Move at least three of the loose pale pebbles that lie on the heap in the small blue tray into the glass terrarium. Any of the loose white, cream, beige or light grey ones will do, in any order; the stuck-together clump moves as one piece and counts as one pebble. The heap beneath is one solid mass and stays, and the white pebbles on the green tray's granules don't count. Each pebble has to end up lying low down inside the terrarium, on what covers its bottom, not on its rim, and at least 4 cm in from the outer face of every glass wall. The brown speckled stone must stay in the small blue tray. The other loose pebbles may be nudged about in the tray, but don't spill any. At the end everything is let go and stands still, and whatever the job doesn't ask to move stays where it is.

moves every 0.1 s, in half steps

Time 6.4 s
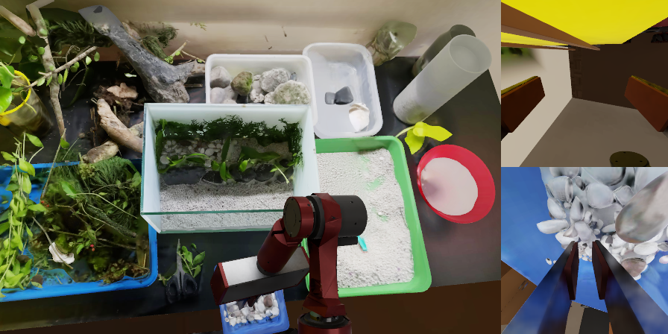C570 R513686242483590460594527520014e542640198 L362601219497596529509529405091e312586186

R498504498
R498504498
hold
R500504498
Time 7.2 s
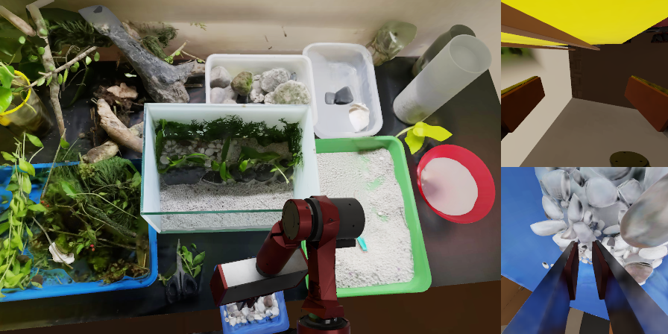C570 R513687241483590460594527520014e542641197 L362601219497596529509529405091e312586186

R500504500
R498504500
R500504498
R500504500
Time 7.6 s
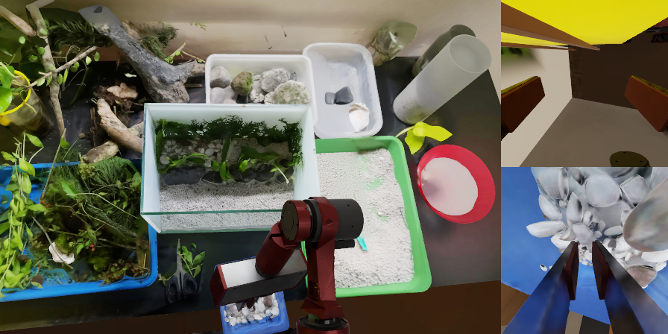C570 R513688241483590460594527520014e542641197 L362601219497596529509529405091e312586186

R500504500
R502504500
R500504500
hold
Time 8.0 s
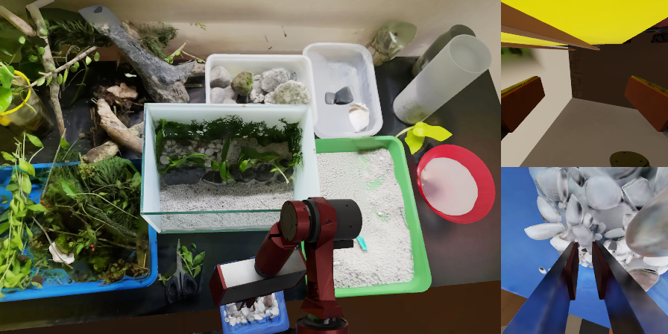C570 R512689241483590460594527520014e542641197 L362601219497596529509529405091e312586186

hold
hold
hold
R500500500502500500493
R500500500502500500493
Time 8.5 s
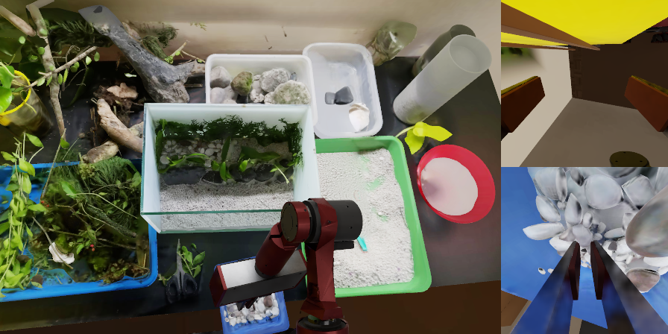C570 R512689241483590460594527520010e542641197 L362601219497596529509529405091e312586186

hold
hold
hold
R500500500500500500504
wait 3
R500496498
R501492494498500500500
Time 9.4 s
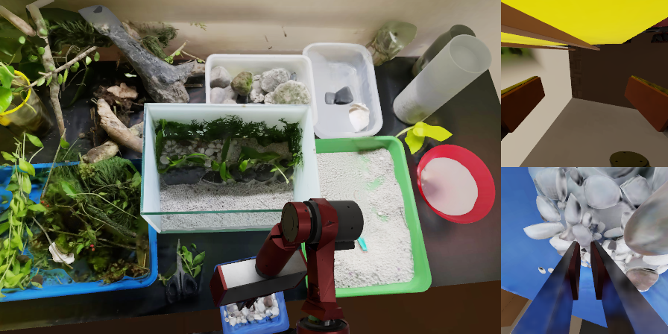C570 R513689241482590460594527520010e542641197 L362601219497596529509529405091e312586186

R501484494
R500478496
R500456498
R500436500
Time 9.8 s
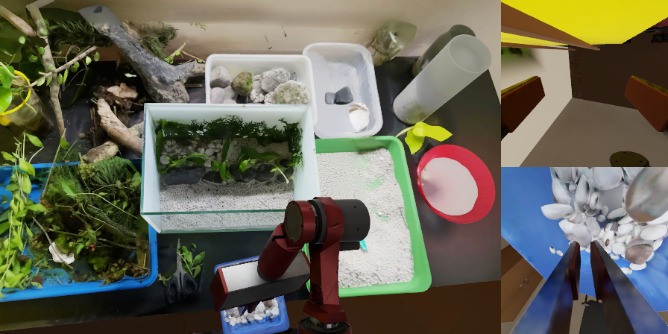C570 R513682239482589459594528520010e541640198 L362601219497596529509529405091e312586186

R501420514506504499500
R504408526511506495500
R504406547517508492500
R504408561523510488500
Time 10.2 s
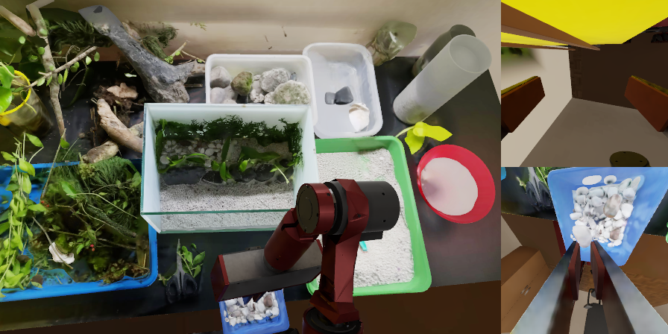C570 R514662247485594469596521517010e539633205 L362601219497596529509529405091e312586186

R506408563527510488500
R506410565527510490500
R504412569527510490500
R503414571529512491500
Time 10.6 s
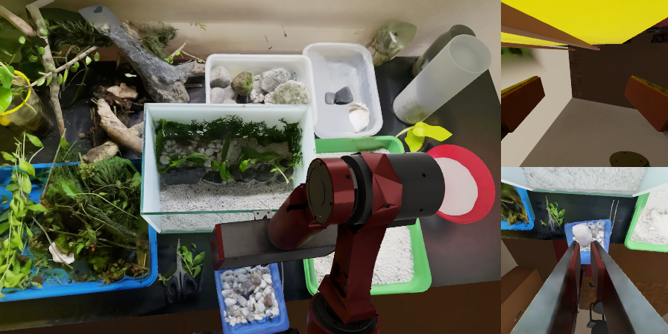C570 R515646259491599487598511513010e537624213 L362601219497596529509529405091e312586186

R503424577533510493500
R500434582535508495500
R499444580532508497500
R499454574530508497500e491476509
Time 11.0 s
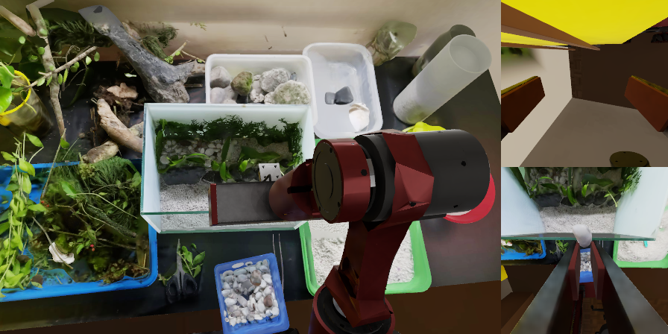C570 R515630279495599516600504507010e536616219 L362601219497596529509529405091e312586186

R501464558524506498500e490482503
R498472544518504500500
R500486522510502499500
R500498504
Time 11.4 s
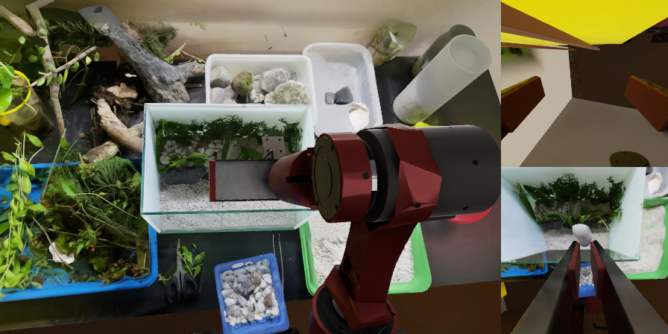C570 R515625287497596527600502505010e535614220 L362601219497596529509529405091e312586186

hold
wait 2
R501522510496500500500e504504500
R501586530490500497500e513522495
R502662542484500497500e519542486
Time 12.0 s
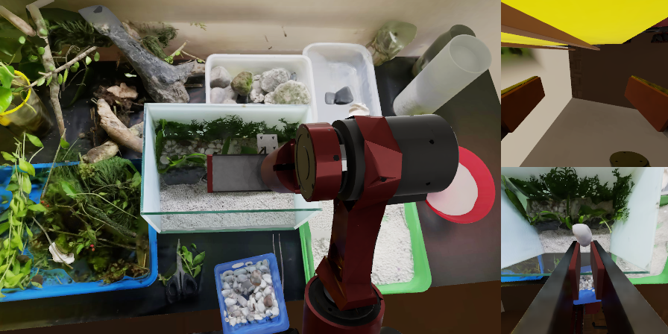C570 R514633290498597525600501505010e536615219 L362601219497596529509529405091e312586186

R505716535480500496500e526554480
R503732510480500498500e528554477
R501706488482500500500e526546478
R500632482488500501500e517528488
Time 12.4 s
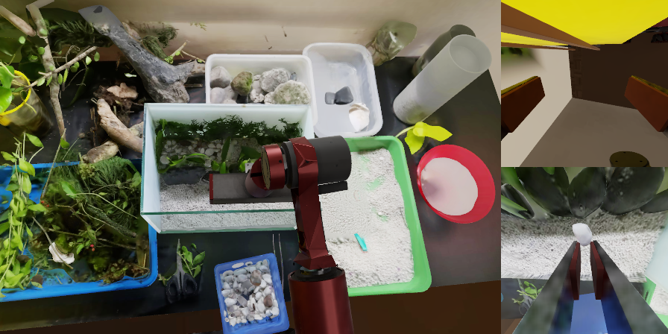C570 R515682292499600509600500506010e542627214 L362601219497596529509529405091e312586186

R499550490e507510495
R500508498
hold
hold
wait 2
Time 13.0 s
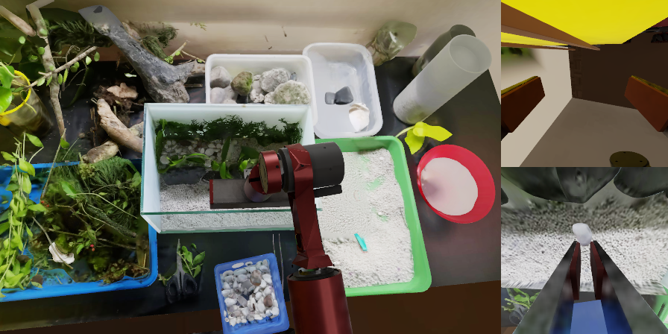C570 R515686292499600508600501506009e542628214 L362601219497596529509529405091e312586186

R500500500500500500514
R500500500500500500514
hold
hold
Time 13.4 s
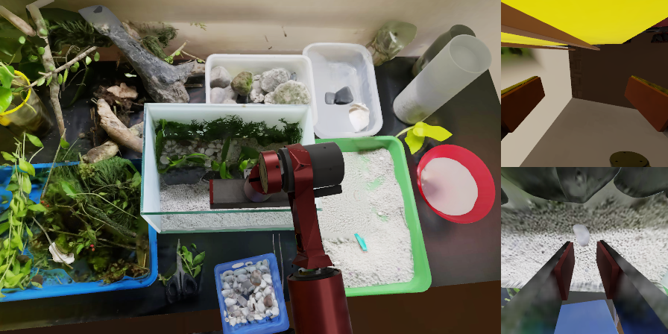C570 R515686292499600508600501506023e542628214 L362601219497596529509529405091e312586186

hold
hold
R500484500
R500466500
R498444500
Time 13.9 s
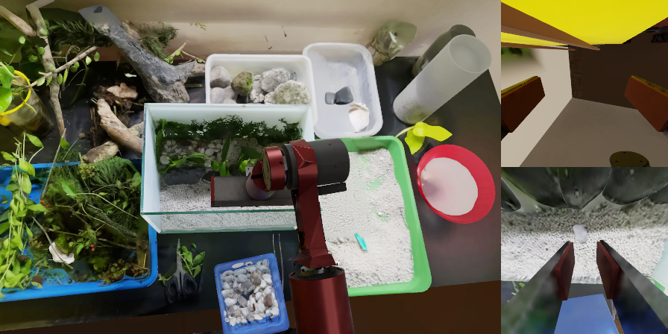C570 R515681292499600508600501505023e542627215 L362601219497596529509529405091e312586186

R498430498
R496414498
R496402498502500500500
R496394496502492498487
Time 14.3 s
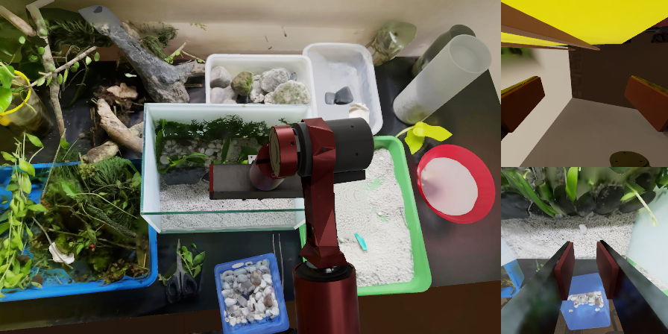C570 R515662291499600508600501506018e539620218 L362601219497596529509529405091e312586186

R497394494498484498487
R496396484496476500500
R497398472494470499500
R497416445492470499500
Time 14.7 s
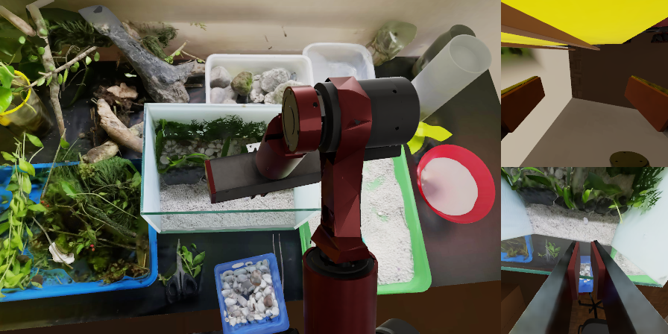C570 R514642287499600505597500522011e538612223 L362601219497596529509529405091e312586186

R499430428492470499500
R499444428492474499500
R498454432494478499500
R499466446496484500500
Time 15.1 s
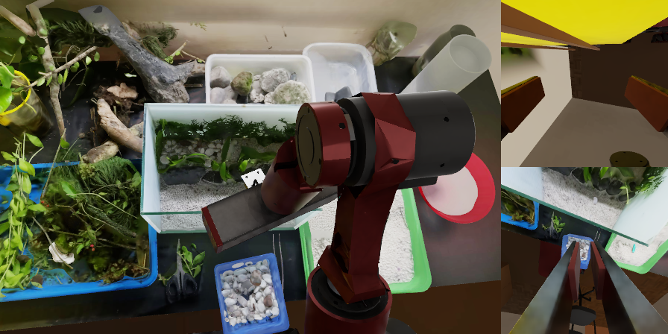C570 R514629272499600499591502542011e536611222 L362601219497596529509529405091e312586186

R500474460496488502500
R500488480498492500500e487496491
R500498496e487496491
hold
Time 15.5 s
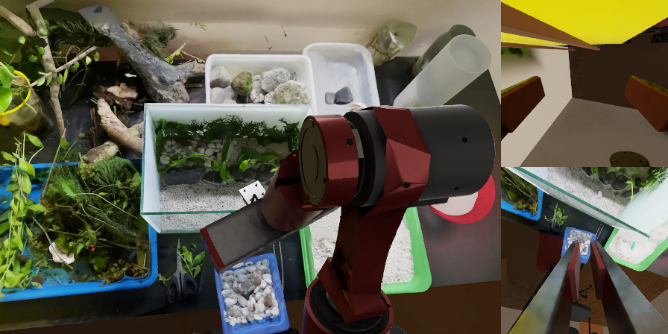C570 R514626266499600497588502547011e534611221 L362601219497596529509529405091e312586186

hold
hold
R498516496498496502500e501510494
R498562484494482501500e504540478
R495616465490464501500e510576455
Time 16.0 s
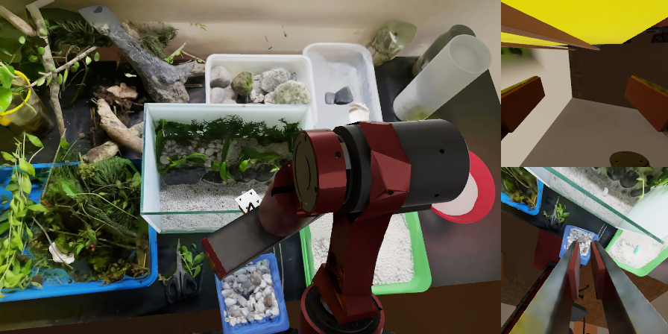C570 R513631265498600496585504553011e534614219 L362601219497596529509529405091e312586186

R493656441486454503500e516600431
R494674417482448504500e518608413
R493672401479446508500e519602401
R492652397483452510500e519586401
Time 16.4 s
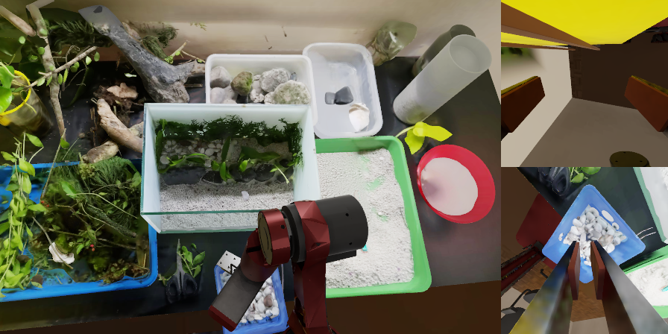C570 R511670246498598481553517583011e538636200 L362601219497596529509529405091e312586186

R493616407485462509500e516564413
R496568439491478505500e509536447
R498524476498494502500e504514478
R501504494
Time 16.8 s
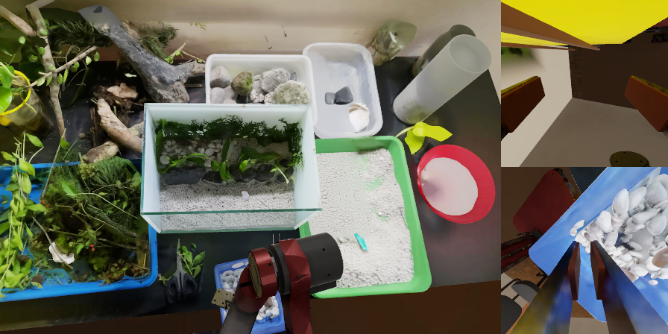C570 R511683235498597475540523588011e540645189 L362601219497596529509529405091e312586186

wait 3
R500504500
R500506500
R500506500
R502506500
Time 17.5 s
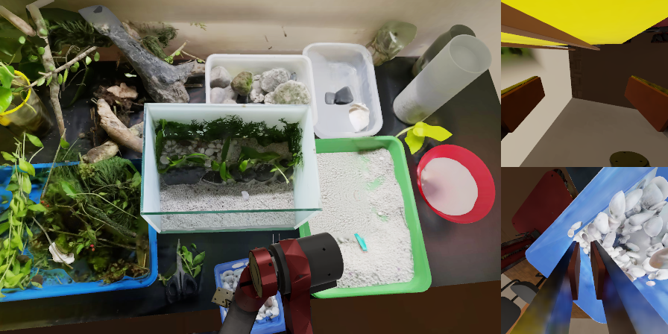C570 R511683236497597476540523589011e540645189 L362601219497596529509529405091e312586186

R502504500
R500504498
R500504498
R500504498
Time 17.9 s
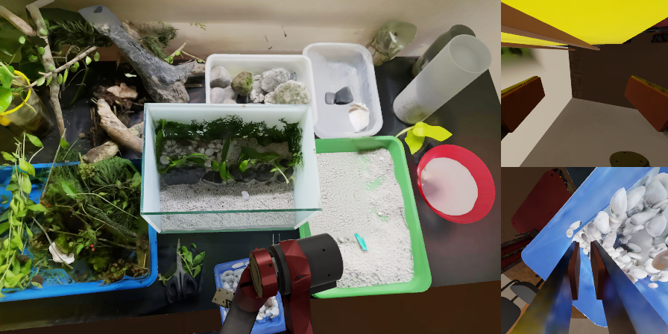C570 R511684236497597476540523589011e540645188 L362601219497596529509529405091e312586186

R500506500
R500506500
R500504498
R500504498
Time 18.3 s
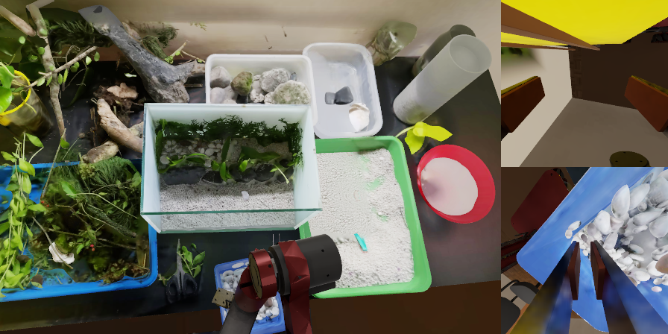C570 R511685235497597476540523589011e540645188 L362601219497596529509529405091e312586186

R500504498
R500504500
R500504500
hold
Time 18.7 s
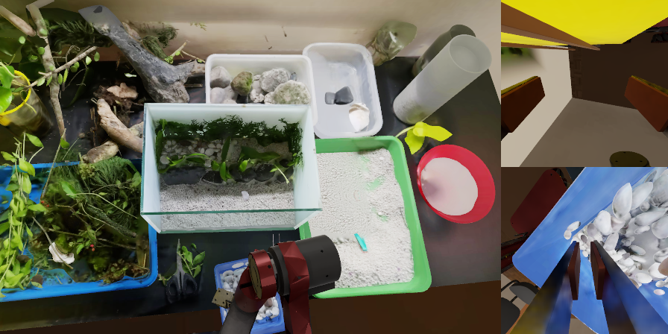C570 R511685235497597476540523589011e540646187 L362601219497596529509529405091e312586186

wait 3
R500502498
R500504498
R498504498
R498504498
R500504498
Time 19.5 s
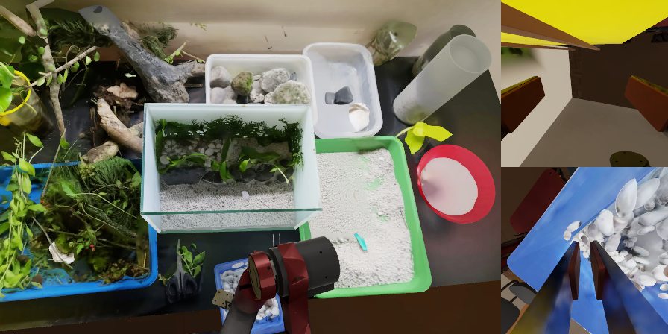C570 R511686235497597476540523589011e541646187 L362601219497596529509529405091e312586186

R500504498
R500504498
R500504498
R498504498
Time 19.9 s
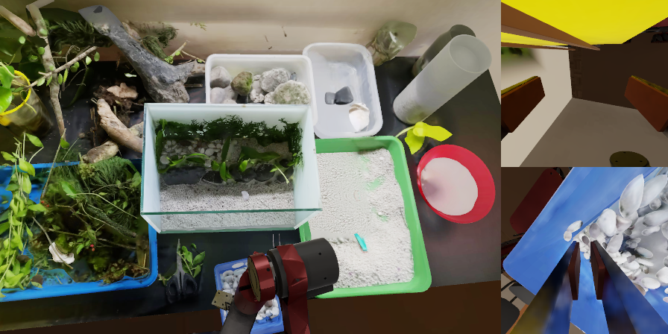C570 R511687235497597476540523589011e541646186 L362601219497596529509529405091e312586186

R498504500
R500504500
R500504498
R500504498
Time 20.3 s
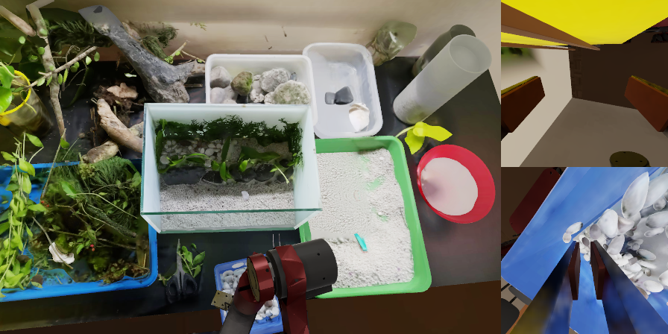C570 R510688234497597476540523589011e541646186 L362601219497596529509529405091e312586186

hold
hold
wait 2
R500500500500500500495
R500500500500500500495
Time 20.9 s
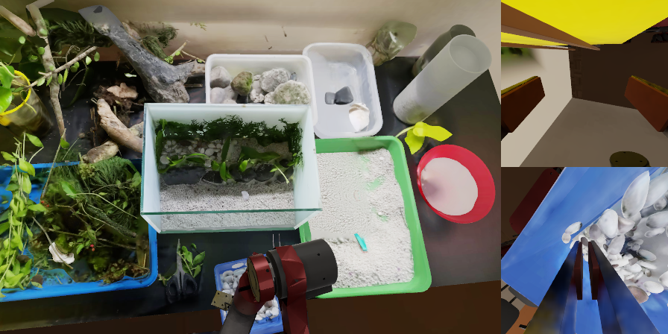C570 R510688234497597476540523589005e541646186 L362601219497596529509529405091e312586186

hold
hold
hold
R500500500500500500506
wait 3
R502498498
R504494498
R504484502
R504476504
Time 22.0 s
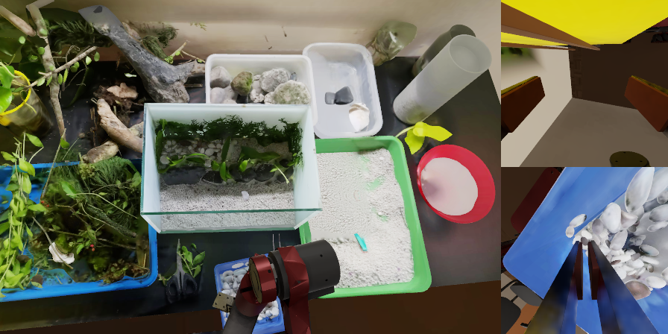C570 R511687234497597475540523588005e541646186 L362601219497596529509529405091e312586186

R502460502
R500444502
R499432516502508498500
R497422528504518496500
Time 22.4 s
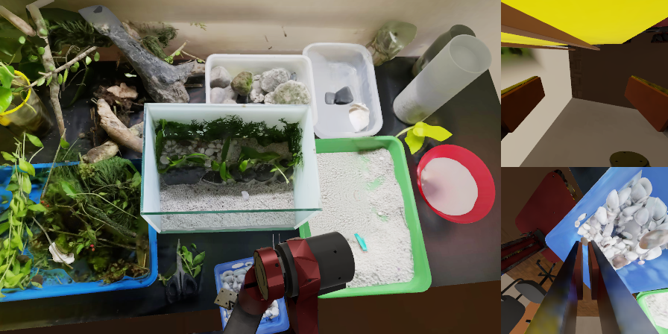C570 R512674236498597477545522587005e539642191 L362601219497596529509529405091e312586186

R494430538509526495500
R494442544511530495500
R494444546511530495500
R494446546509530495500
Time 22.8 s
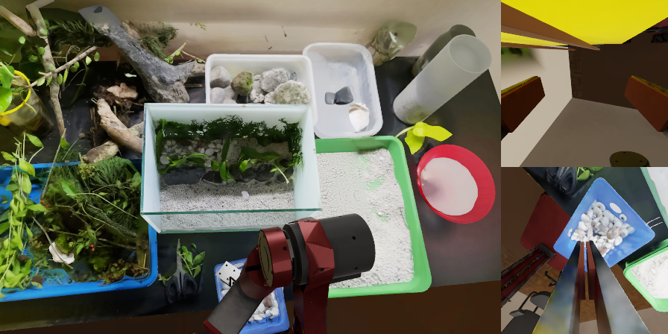C570 R511662244498599484562514577002e535636198 L362601219497596529509529405091e312586186

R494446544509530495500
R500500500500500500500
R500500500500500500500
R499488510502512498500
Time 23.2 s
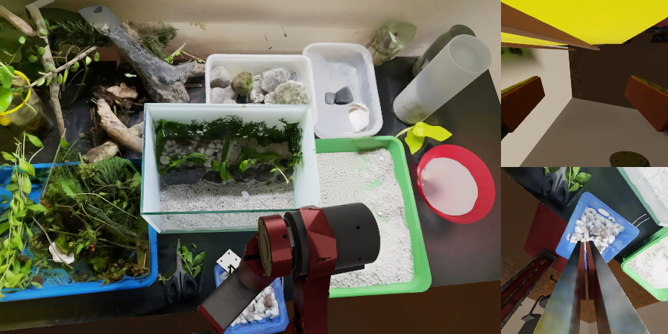C570 R510657249498599486571511569002e533632201 L362601219497596529509529405091e312586186

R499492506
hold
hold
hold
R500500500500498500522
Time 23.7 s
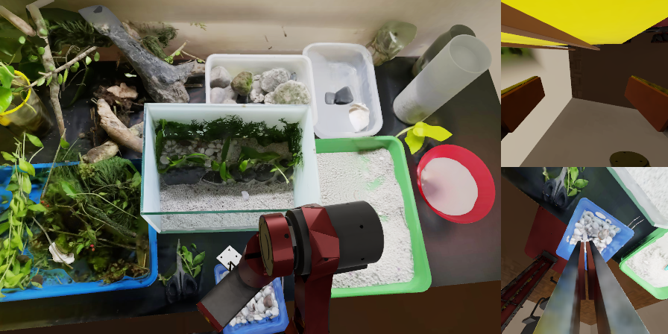C570 R510656249498599487572510569011e533631201 L362601219497596529509529405091e312586186

R500500500500500500522
hold
hold
hold
hold
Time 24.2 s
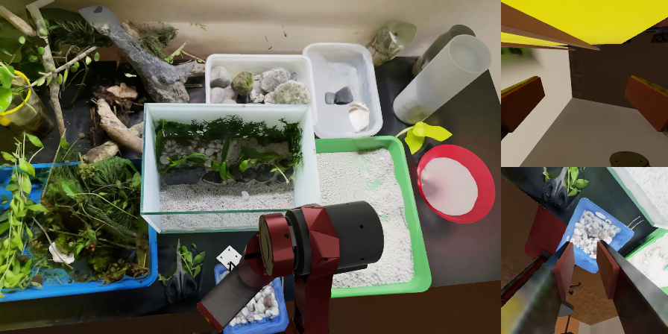C570 R510656249498599487572510569024e533631201 L362601219497596529509529405091e312586186

R500500500500500500488
R500500500500500500488
hold
hold
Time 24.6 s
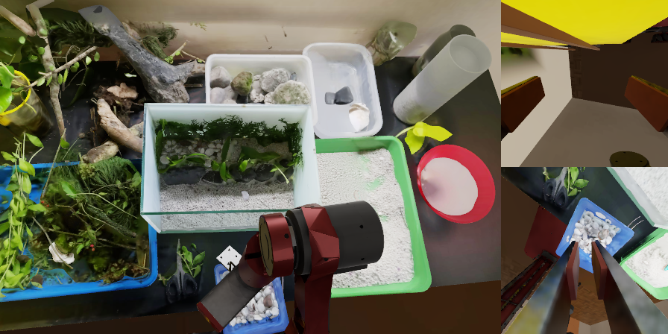C570 R510656249498599487572510569013e533631201 L362601219497596529509529405091e312586186

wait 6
R499534490500492500500e502518478
R500608460500474500500e509556427
R501656430500462500500e513578385
R500624434500468500500e511558399
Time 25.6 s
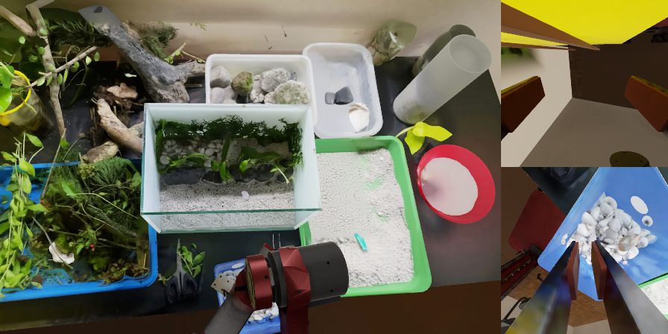C570 R510679240500599487556511582012e534641187 L362601219497596529509529405091e312586186

R501552466500488500500e504524454
R501510492
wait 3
R500502502
R500504504
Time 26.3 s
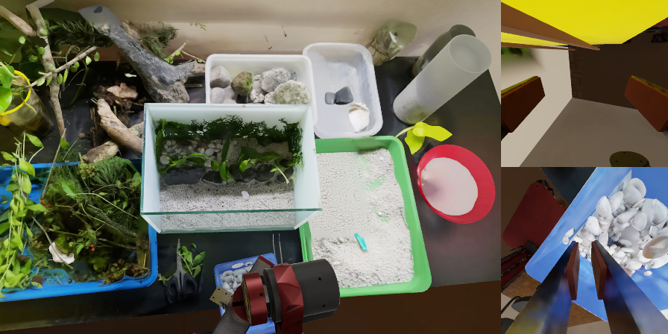C570 R510683237500599487554511584012e535644181 L362601219497596529509529405091e312586186

R502506504
R502506502
R500504500
R500504500
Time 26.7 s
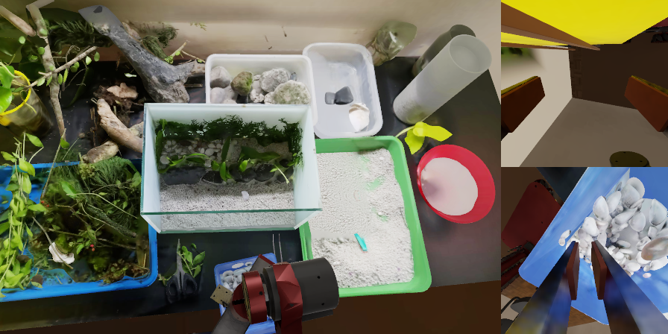C570 R510684238500599488554510584012e535644181 L362601219497596529509529405091e312586186

R500504500
R500506498
R500504498
R500504498
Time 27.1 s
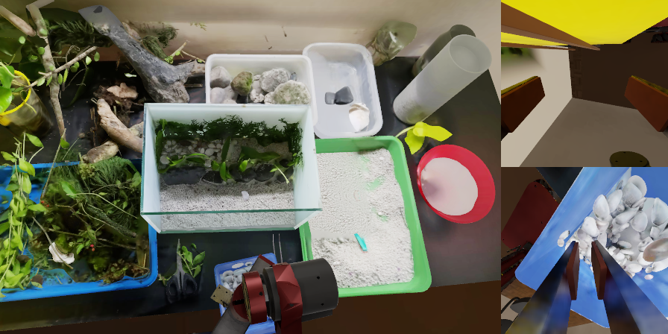C570 R510684238500599488554510584012e535645181 L362601219497596529509529405091e312586186

R498506498
R500504498
R500504500
R500504500
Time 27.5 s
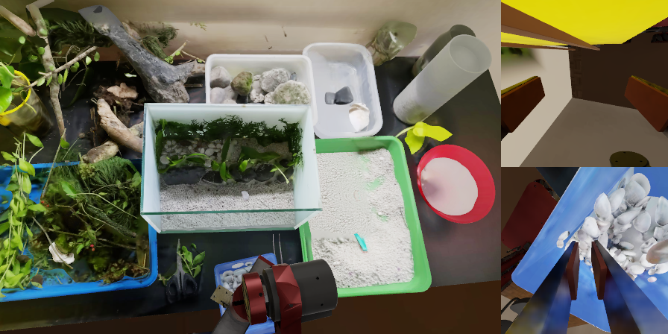C570 R510685237500599488554510584012e535645180 L362601219497596529509529405091e312586186

R500504500
hold
hold
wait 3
R498502500
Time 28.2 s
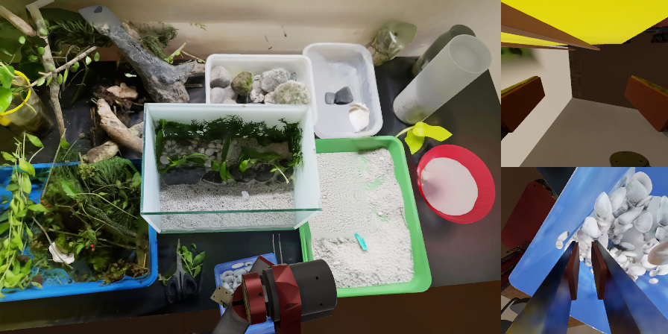C570 R510686237500599488554510584012e535645180 L362601219497596529509529405091e312586186

R498502498
R498502496
R496504498
R496504498
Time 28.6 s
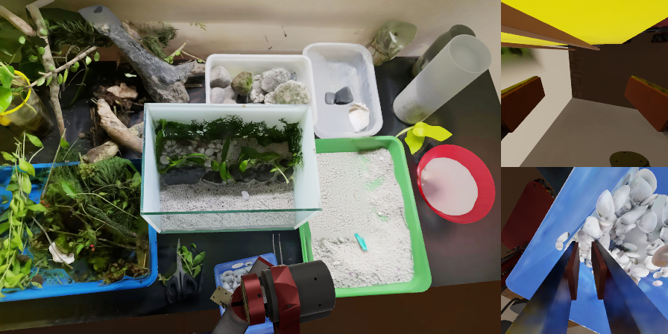C570 R510686237500599488554510583012e536645180 L362601219497596529509529405091e312586186

R496502498
R496502498
R498504500
R500504500
